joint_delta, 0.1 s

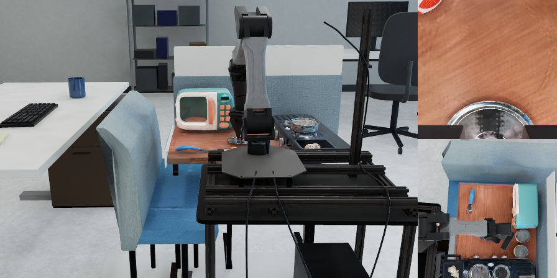R joints 3 110 66 -39 6 32, 323 23 24, 13 -11 -99, -48 -88 3, 11. Camera -1112 144 446, 96 -1 -29, -1 -100 0

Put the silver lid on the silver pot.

R489423592389497488489
